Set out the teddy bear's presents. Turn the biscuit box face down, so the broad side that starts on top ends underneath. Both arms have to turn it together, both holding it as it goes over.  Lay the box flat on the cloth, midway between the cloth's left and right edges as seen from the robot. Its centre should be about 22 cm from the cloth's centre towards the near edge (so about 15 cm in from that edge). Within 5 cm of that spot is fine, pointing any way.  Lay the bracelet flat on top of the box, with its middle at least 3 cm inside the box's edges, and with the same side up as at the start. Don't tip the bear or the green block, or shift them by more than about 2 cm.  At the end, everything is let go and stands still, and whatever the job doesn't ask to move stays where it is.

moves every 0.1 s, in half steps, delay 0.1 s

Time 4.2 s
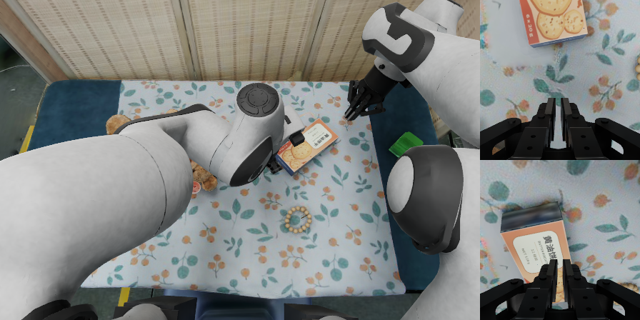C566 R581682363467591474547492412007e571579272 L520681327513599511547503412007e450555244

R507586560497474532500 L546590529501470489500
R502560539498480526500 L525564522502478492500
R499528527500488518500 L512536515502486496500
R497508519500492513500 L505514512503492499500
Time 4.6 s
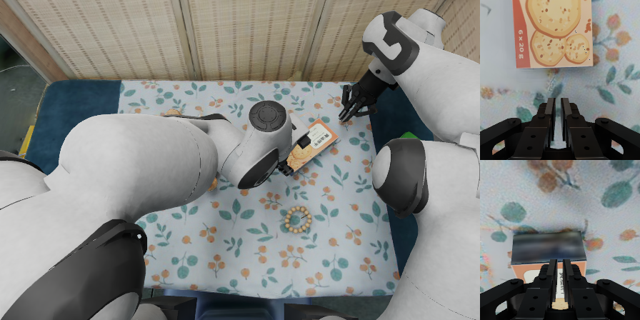C566 R582697370459585467558497419007e578599284 L527694330517598512558499419007e454562257

R495496513502494510500 L504504509503494499500
R495494509500496509500 L504500509
R495496504501498507500 L503502506
R496500503499498506500 L502502505
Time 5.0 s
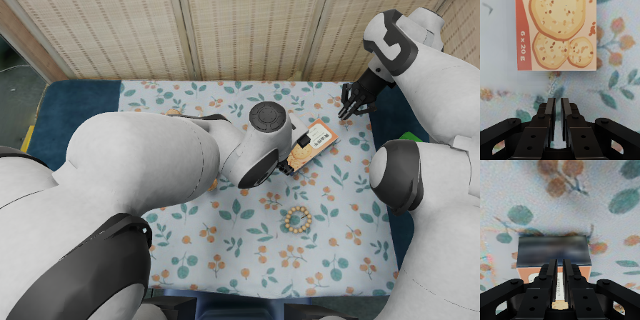C566 R582697372458584466560498420007e579603285 L527695330517598512560499420007e455563258

R496504500499498506500 L503504504
R496504500499498506500 L503504504
R496504498499498506500 L501504503
R496504498499498506500 L501504503
R496504498499498506500 L501504503
R496504498499498506500 L501504503
R496504498499498506500 L501504503
R497502501499500506500 L501504503
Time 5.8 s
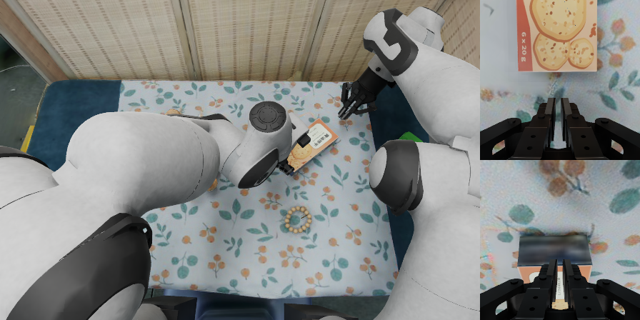C566 R582697372458584466561498420007e579604285 L528695331517598512560499420007e455563258

R497502501 L502504501
hold
hold
hold
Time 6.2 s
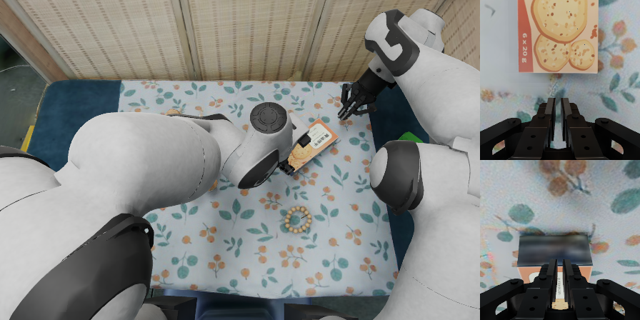C566 R582697372456583466560499420007e580605285 L528695331517598513561500421007e455563258

hold
hold
hold
hold
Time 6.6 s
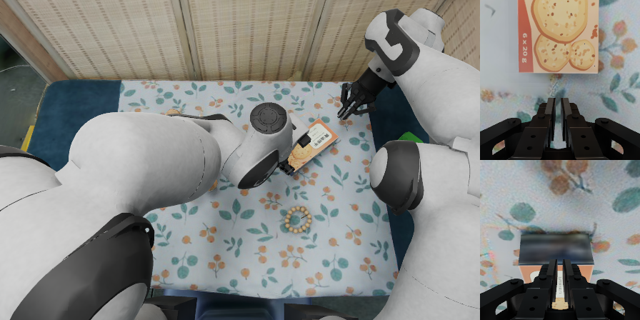C566 R582697372456583466561500420007e580605285 L528695331517598513561500421007e456563259

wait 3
R497514501500498500500 L498516499
R492528498500496500500 L500532500
R487550495 L503554504
R485566494 L509570505
R478566491 L520568513
R473562483 L531560523
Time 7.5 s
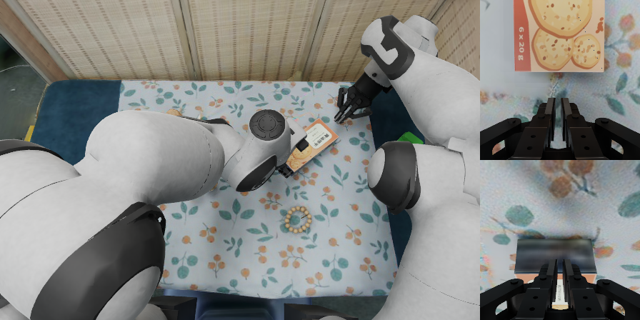C566 R580702371455582464562500421007e579607286 L528702331517598513561500421007e458566262

R464542474501498498500 L541540533501498498500
R458522469 L547522540
R459506467498498499500 L545508539504498497500
R463496467 L540502537504500497500
